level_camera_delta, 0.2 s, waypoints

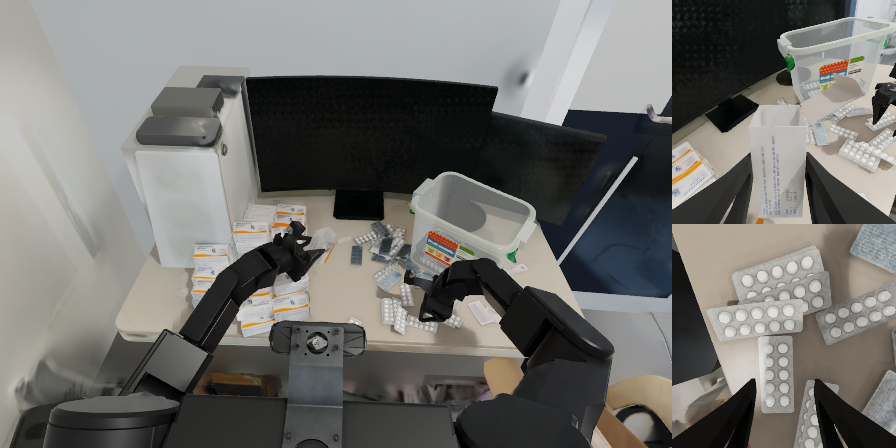R 241 899 626, -32 94 11, 35 1 94, 45. L -40 714 679, 71 26 66, 64 16 -75, 39. Camera 945, 1 69 73, 100 -1 0

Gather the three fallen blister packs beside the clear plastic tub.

R492508496499496500501 L499500500501501500497
